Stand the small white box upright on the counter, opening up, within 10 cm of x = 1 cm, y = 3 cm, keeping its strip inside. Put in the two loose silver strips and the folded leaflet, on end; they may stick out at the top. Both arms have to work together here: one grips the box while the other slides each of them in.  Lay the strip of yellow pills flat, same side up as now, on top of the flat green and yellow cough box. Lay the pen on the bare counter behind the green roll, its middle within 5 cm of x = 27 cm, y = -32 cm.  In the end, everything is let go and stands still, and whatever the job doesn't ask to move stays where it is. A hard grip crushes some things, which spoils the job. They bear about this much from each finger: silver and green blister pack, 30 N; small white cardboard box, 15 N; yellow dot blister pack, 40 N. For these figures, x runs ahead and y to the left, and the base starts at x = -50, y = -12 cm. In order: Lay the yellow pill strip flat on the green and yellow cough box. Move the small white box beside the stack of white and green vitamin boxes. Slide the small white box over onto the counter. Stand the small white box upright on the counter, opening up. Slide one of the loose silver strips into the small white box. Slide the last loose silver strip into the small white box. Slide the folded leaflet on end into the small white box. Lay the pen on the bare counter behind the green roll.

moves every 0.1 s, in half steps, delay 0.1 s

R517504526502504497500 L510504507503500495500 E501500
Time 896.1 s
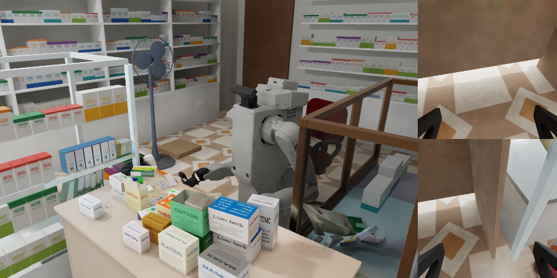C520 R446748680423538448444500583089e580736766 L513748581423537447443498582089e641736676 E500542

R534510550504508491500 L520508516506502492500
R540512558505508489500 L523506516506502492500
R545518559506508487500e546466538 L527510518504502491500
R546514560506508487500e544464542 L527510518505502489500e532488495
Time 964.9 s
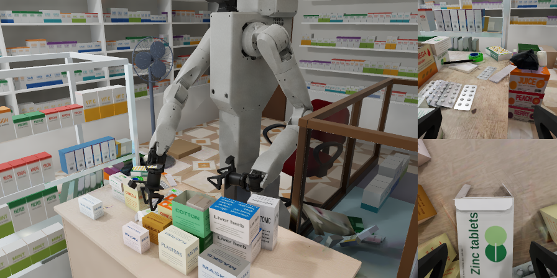C520 R436688549484595475454515587083e460594662 L504669591415509551552500586088e612617638 E500566

R496490473
R494488480
R492486487
R495484490
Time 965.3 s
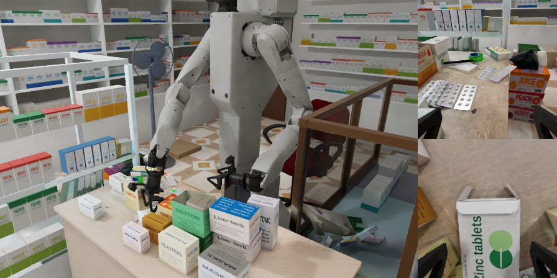C520 R436690548484596476455515588083e463593658 L504669591415509551552500586088e612617638 E500566

R493484488
R493484488
R495484490
R495484490
R493484488
R493484488
R493484488
R493484488
R493484488
R495484490
R493490488
R492500490
R493504493
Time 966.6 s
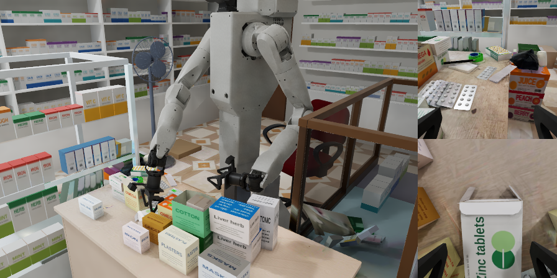C520 R436690547484595475455515588083e463593658 L504669591415509551552500586088e612617638 E500566

R495504492501498503500
R498504492
R498504492
R497498491
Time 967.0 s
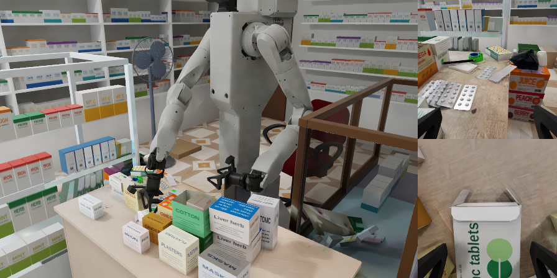C520 R435693547483595476454514588083e466593656 L504669591415509551552500586088e612617638 E500566

R497492493
R498490492
R495490492
R495490492
R497488493
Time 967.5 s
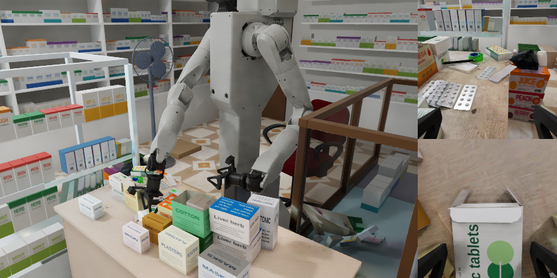C520 R435694547483596476454514588083e467592655 L504669591415509551552500586088e612617638 E500566

R497488493
R494490494
R495490492
R495490492
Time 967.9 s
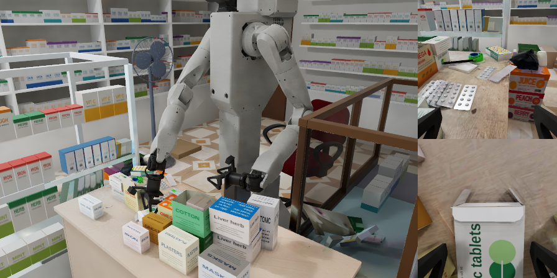C520 R436694547483595476454514588083e467592655 L504669591415509551552500586088e612617638 E500566

R496490495
R497488493
R495490492
R495490492
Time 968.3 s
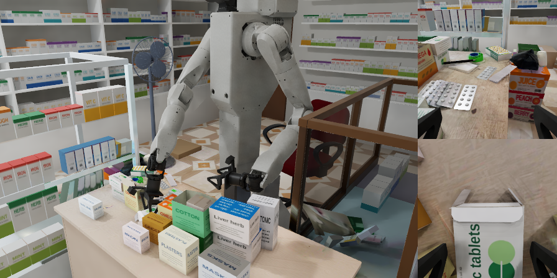C520 R436694547483596476454514588083e467592655 L504669591415509551552500586088e612617638 E500566

R497488493
R497488493
R494490494
R495490492
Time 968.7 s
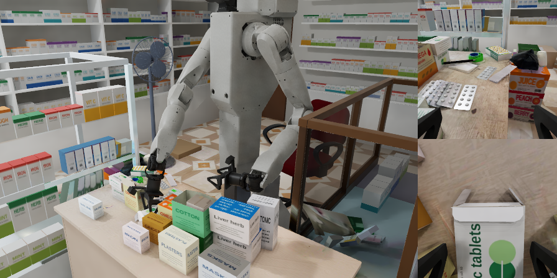C520 R436694547483595476454514588083e467592654 L504669591415509551552500586088e612617638 E500566

R495490492
R497496493
R497502493
R500502493
R503502492
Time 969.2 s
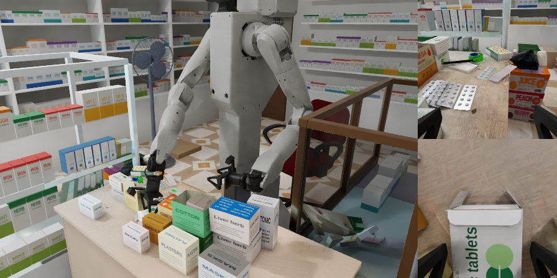C520 R435695547483595476454514588083e468592654 L504669591415509551552500586088e612617638 E500566

R503504492498498499500
R503504492
R500498493
R500492493
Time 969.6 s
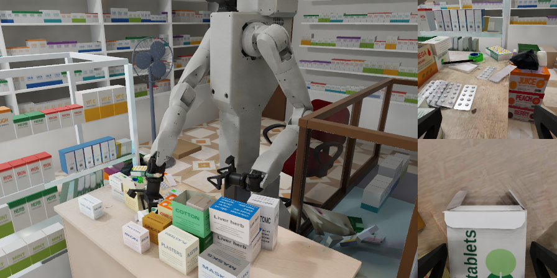C520 R435697547483596476454514587083e470591651 L504669591415509551552500586088e612617638 E500566

R500490493
R497490493
R498490492
R497492493
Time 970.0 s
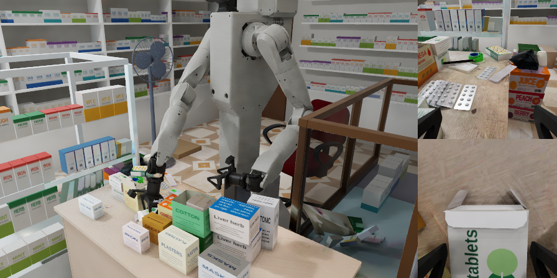C520 R436697547483595475454514587083e471591651 L504669591415509551552500586088e612617638 E500566

R497490493
R499490494
R499490494
R497492493
R498490492
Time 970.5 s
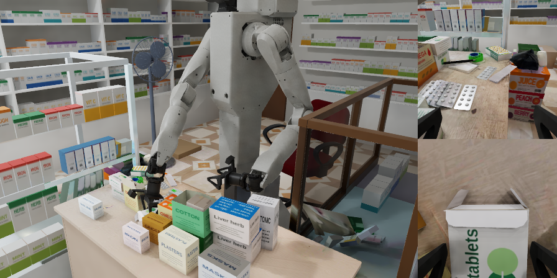C520 R436697547483596476453514587083e471591651 L504669591415509551552500586088e612617638 E500566

R500490493
R499490494
R498490492
R498490492
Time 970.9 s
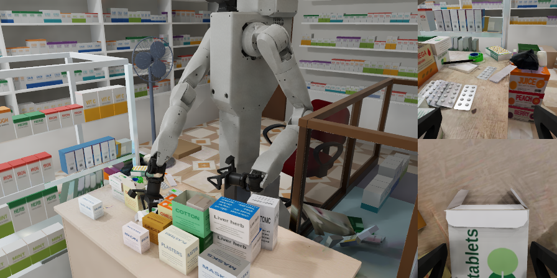C520 R436697547483596476453514587083e471591651 L504669591415509551552500586088e612617638 E500566

R498492492
R499492494499500502495
R499492494499500502495
R496490495499500502495
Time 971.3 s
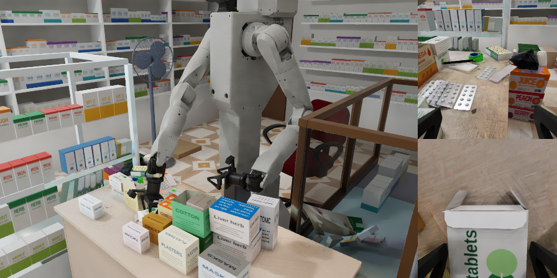C520 R436697546483595475453514587078e471591651 L504669591415509551552500586088e612617638 E500566

R497490493500500500495
R497492493500500500495
R497492493499500502495
R500490493497498501495
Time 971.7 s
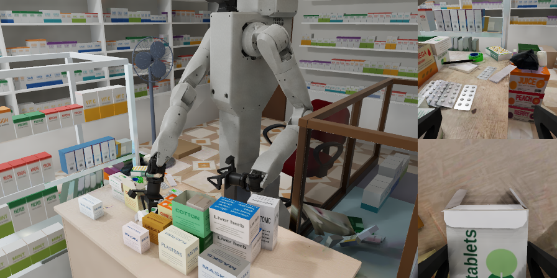C520 R435698547483596476454514588072e471591651 L504669591415509551552500586088e612617638 E500566

R499490494497498501495
R497490493
R493492496
R494492494
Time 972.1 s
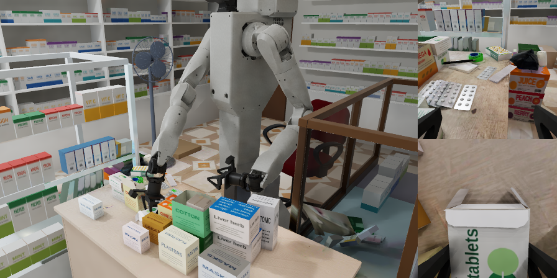C520 R437697546484595475452515587069e471591651 L504669591415509551552500586088e612617638 E500566

R497492493
R496492495
R496490495
R496490495
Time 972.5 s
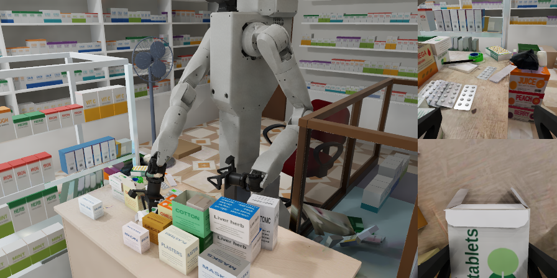C520 R436697546484595475453515587069e471591651 L504669591415509551552500586088e612617638 E500566

R497490493
R494492494
R494492494
R496492495
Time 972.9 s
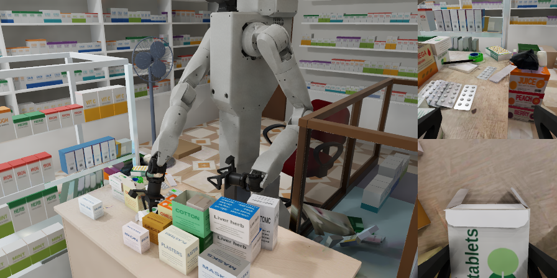C520 R436697546484595475452515587069e471591651 L504669591415509551552500586088e612617638 E500566

R496490495
R496490495
R497490493
R496492495
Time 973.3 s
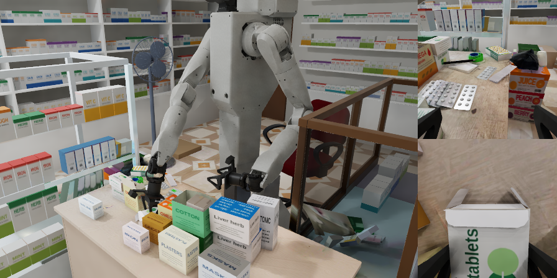C520 R437697546484595475452515587069e471591651 L504669591415509551552500586088e612617638 E500566

R493492496
R494490494
R496490495499502502495
R496492495499502502508
R496492495
R497492493
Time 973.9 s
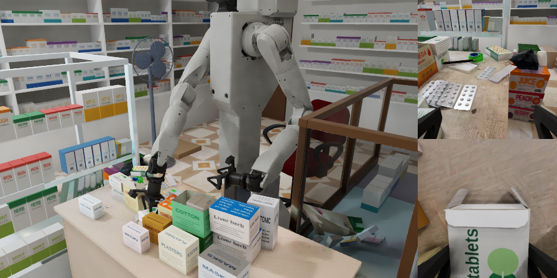C520 R437697546484595475452515587069e471591651 L504669591415509551552500586088e612617638 E500566

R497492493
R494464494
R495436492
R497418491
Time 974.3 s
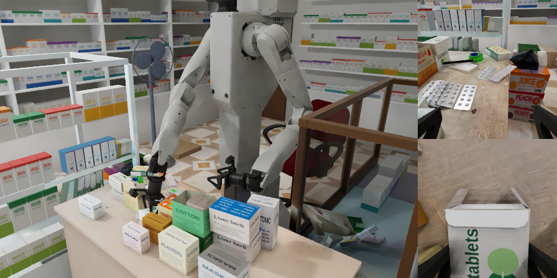C520 R438693547482596477452512587069e467592654 L504669591415509551552500586088e612617638 E500566

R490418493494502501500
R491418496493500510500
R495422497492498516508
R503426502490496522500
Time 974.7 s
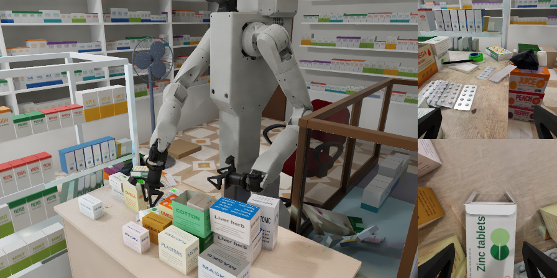C520 R437679547478594474452513587067e457593663 L504669591415509551552500586088e612617638 E500566

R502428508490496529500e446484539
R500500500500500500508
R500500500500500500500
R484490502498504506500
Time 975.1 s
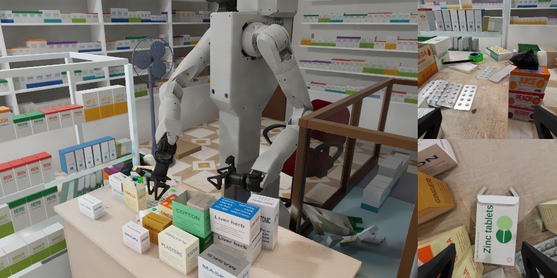C520 R439676548472592472449510585065e452592668 L504669591415509551552500586088e612617638 E500566

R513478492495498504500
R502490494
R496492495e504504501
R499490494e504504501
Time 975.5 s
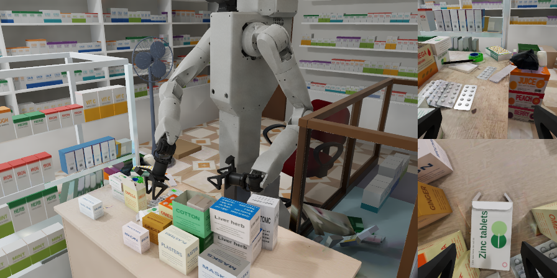C520 R438674549469591471449510585065e452593668 L504669591415509551552500586088e612617638 E500566

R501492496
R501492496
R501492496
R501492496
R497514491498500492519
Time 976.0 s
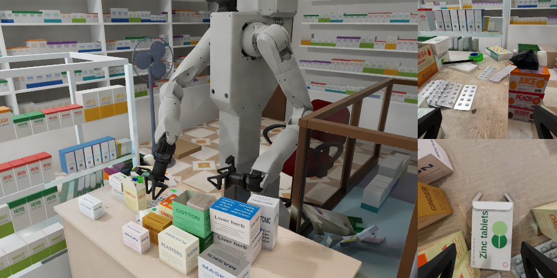C520 R438674549470591471449510586065e453593668 L504669591415509551552500586088e612617638 E500566

R493532488497500483519
R493530493498500484512
R497526498500500488500
R498524496499500490500
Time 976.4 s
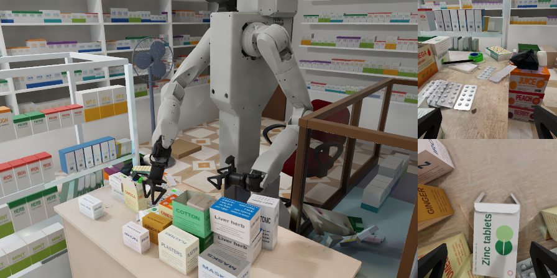C520 R437680547478593470449515585083e455593666 L504669591415509551552500586088e612617638 E500566

R496520495499502490500e503488485
R501514496498500492500e499488487
R496510495499500494500
R490504493
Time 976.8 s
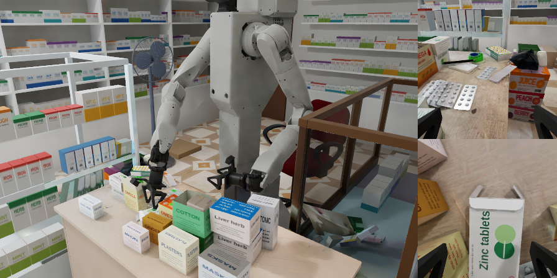C520 R438685547483594470450519585083e456593664 L504669591415509551552500586088e612617638 E500566

R492506495499500497500
R496506495
R497504493498500496500
R499498494
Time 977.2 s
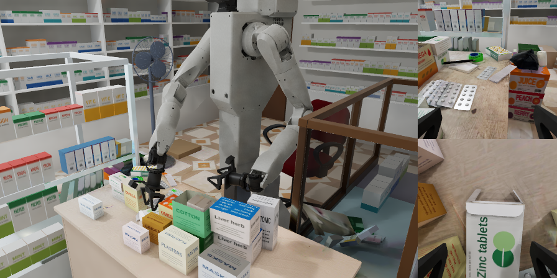C520 R437687547485594470451519585083e457593663 L504669591415509551552500586088e612617638 E500566

R497498498
R497496498
R498494499
R499494497
R497494498
R498494496
R498494499
R498494499
R497496498
R499494497
R499494497
R497494498
R498502499
R500510500500504500500
R500516500
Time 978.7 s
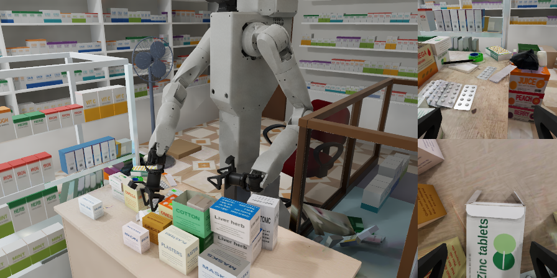C520 R436688547485594469451520585083e458593662 L504669591415509551552500586088e612617638 E500566

R503518499
R506520499
R503522499
R503522499
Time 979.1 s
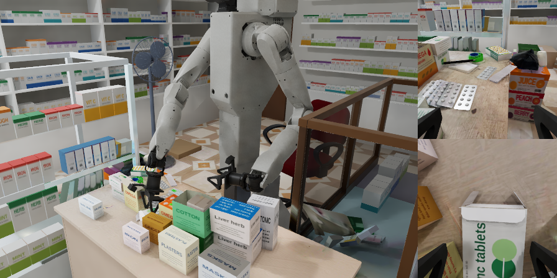C520 R436692547485594469453521586083e461593659 L504669591415509551552500586088e612617638 E500566

R504518498
R502512497
R502510497
R503514499
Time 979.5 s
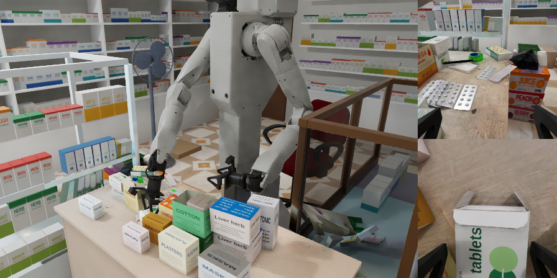C520 R436696546485594469453521586083e465593657 L504669591415509551552500586088e612617638 E500566

R503514499
R503508499
hold
hold
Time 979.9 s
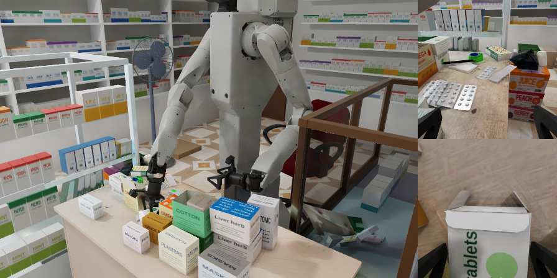C520 R437698547485594470453520586083e467593655 L504669591415509551552500586088e612617638 E500566

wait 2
R502504501503500502495
R502510504508500505495
R504508501508500505495
R509498494503500502495
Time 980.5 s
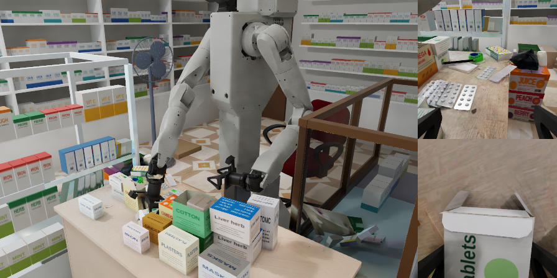C520 R436700548483595473453517587078e469592653 L504669591415509551552500586088e612617638 E500566

R506496494500500500495
hold
hold
hold
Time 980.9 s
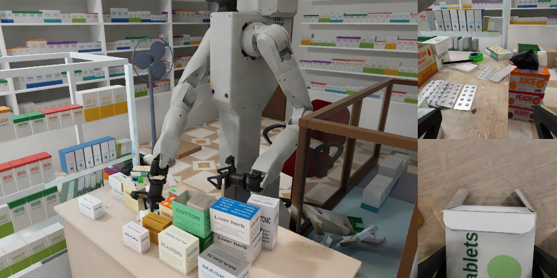C520 R438700546483595473452516586073e471592651 L504669591415509551552500586088e612617638 E500566

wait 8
R500496500500500500495
R500496500500500500495
hold
hold
hold
hold
hold
hold
hold
R500498500500500500495
R500498500500500500507
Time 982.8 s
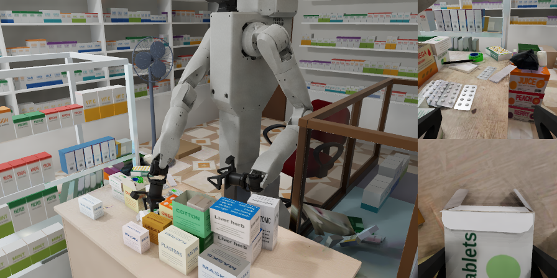C520 R438700546483595473452516586070e471592651 L504669591415509551552500586088e612617638 E500566

hold
hold
hold
R500484500
R500470500
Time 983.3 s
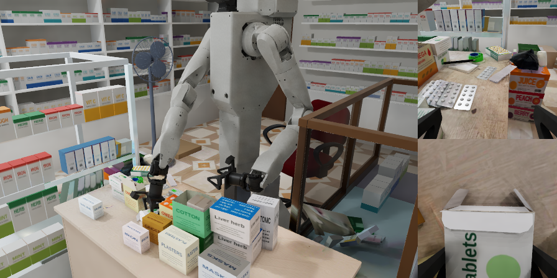C520 R438699547482595474452515586070e469592653 L504669591415509551552500586088e612617638 E500566

R498460499
R497456498
R495450497
R494448498
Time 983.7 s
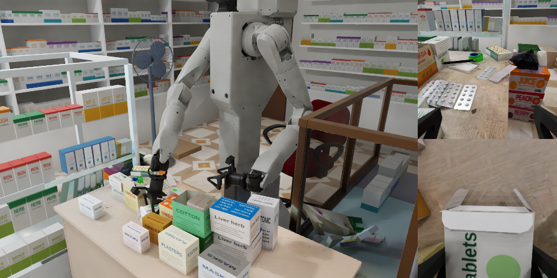C520 R438693548483595474452515586070e463593658 L504669591415509551552500586088e612617638 E500566

R494466498
R494484498
R496496499
R498496499
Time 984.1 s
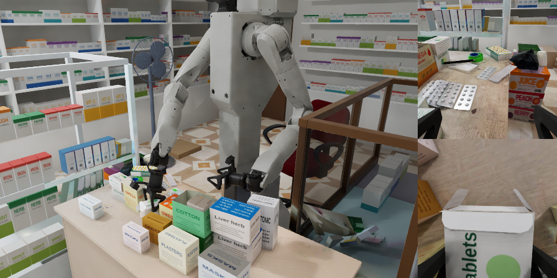C520 R438688547483595474451515586070e459593661 L504669591415509551552500586088e612617638 E500566

R499496497
R498496499
R498496499
R498496499
R499496497
R499496497
R499496497
R498496499
R498496499
R499466502499500504500
R501434503499500509500
R500420507494498520500
R491426513490498529500
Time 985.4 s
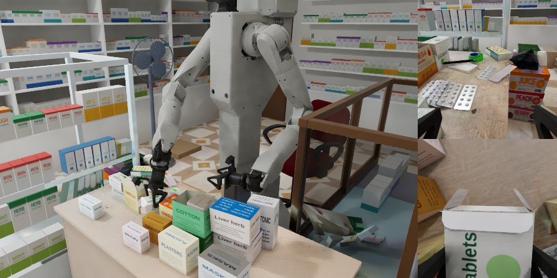C520 R439681548478594474451513586070e456592664 L504669591415509551552500586088e612617638 E500566

R497432522491494532500
R506434528491492532500e444478545
R508424532489486521500e434470553
R501406527486480515500
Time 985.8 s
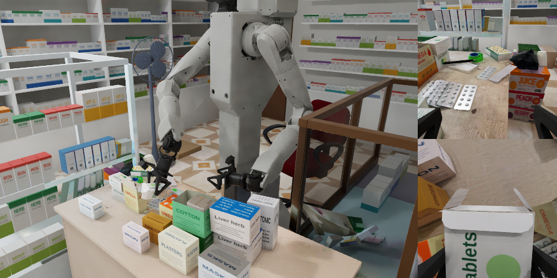C520 R442669552462586466445508583070e446591674 L504669591415509551552500586088e612617638 E500566

R487412535483476508500
R489436550482472505500
R492470567483468501500
R496490576483466501500
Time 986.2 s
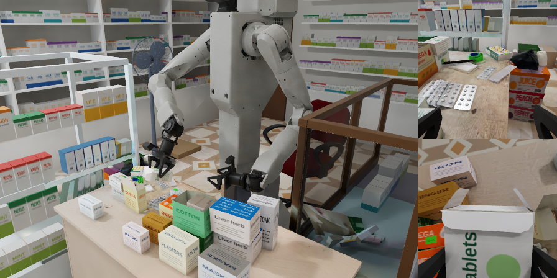C520 R443653557466578448430517570070e434585688 L504669591415509551551500586088e612617638 E500566

R497496577483466501500e470498619
R494492575483466501500e482502619
R502492570481468500500
R509500570484466499500
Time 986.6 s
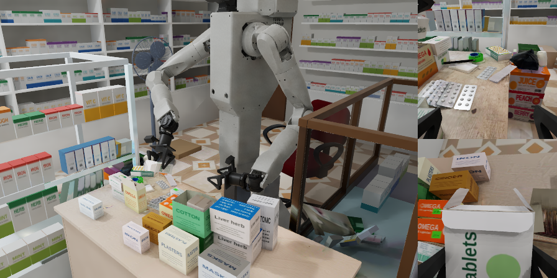C520 R443650571483568429414526544070e427584711 L504669591415509551551500586088e612617638 E500566

R518506557484466499500
R518502543481468500500e511510571
R520500528478468500500e519520558
R536508526479466499500
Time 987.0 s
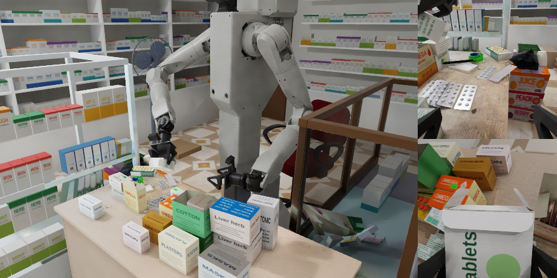C520 R446649578502557418406530518070e426583724 L504669591415509551551500586088e612617638 E500566

R544526536484464499500
R535520530483466501500e515514529
R526508522481468500500e520518525
R526510522479470499500
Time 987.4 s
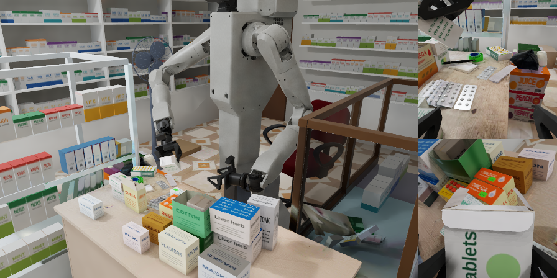C520 R456651583525544414406531489070e428585729 L504669591415509551551500586088e612617638 E500566

R536520529482466498500
R536518526481466500500
R533512522481466500500e521522501
R531508518480466501500e524526499
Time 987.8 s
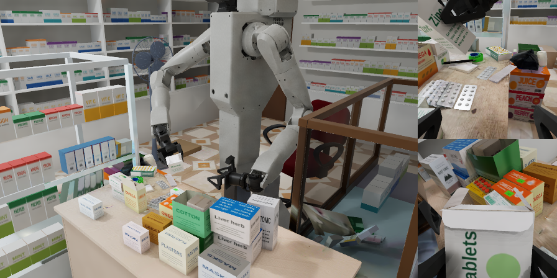C520 R462654589547533418412528461070e430587730 L504669591415509551551500586088e612617638 E500566

R540512519479468499500
R548518525482466498500
R543514521482466498500
R538510518481466500500
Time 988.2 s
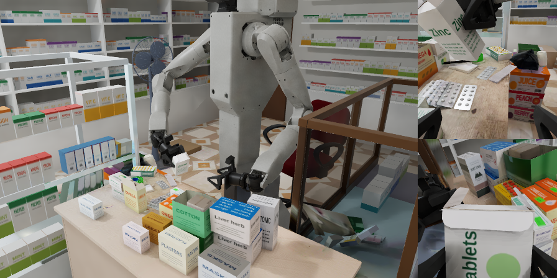C520 R469655593563522426423523441070e433591728 L504669591415509551551500586088e612617638 E500566

R544516512480466501500e529532466
R554524512478464500500e539540459
R569538507481468497500
R578548508485468497500
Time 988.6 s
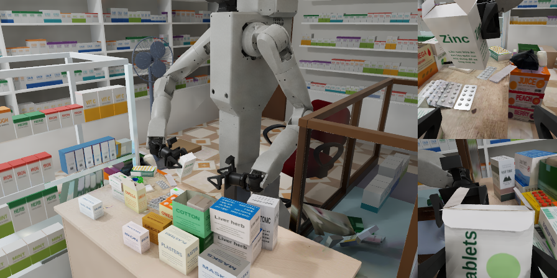C520 R476659596579513440439512421070e437596722 L504669591415509551551500586088e612617638 E500566

R561534502489476498500
R557530494488480500500
R559532493488480500500e548532455
R545528496493486500500e544530466
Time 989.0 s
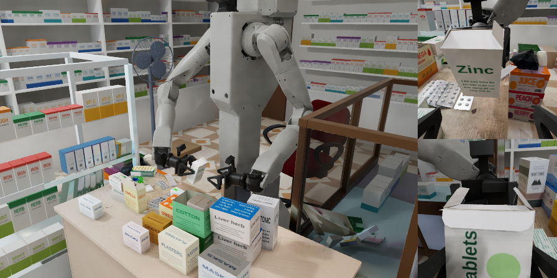C520 R488666597589508455454505411070e443602712 L504669591415509551551500586088e612617638 E500566

R550524490497492498500
R551518488497494498500
R539516485
R528508490
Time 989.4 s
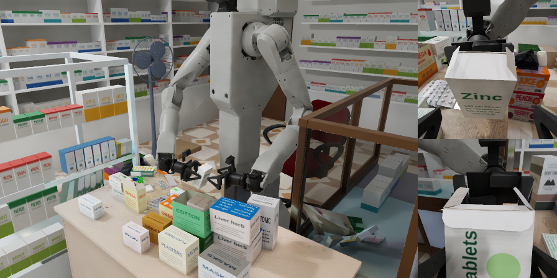C520 R496671594591506459459502409070e450606706 L504669591415509551551500586088e612617638 E500566

R523508494
R522508493
R520508491e523512491
R520506491e523512494
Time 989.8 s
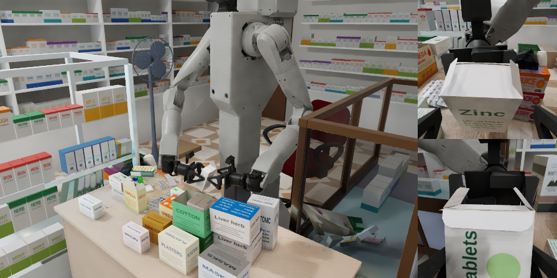C520 R499672593591506459459502409070e452607704 L504669591415509551551500586088e612617638 E500566

R523504494
R520506494
R518506495
R513504494
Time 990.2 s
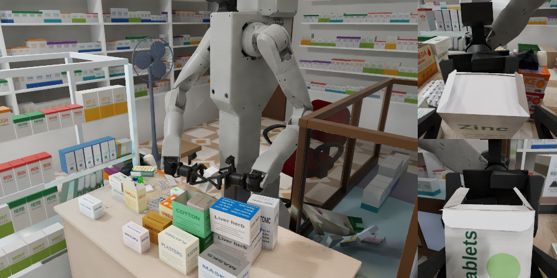C520 R502673591591505460459501409070e455609703 L504669591415509551551500586088e612617638 E500566

R509502497
R507502500
R504502501
hold
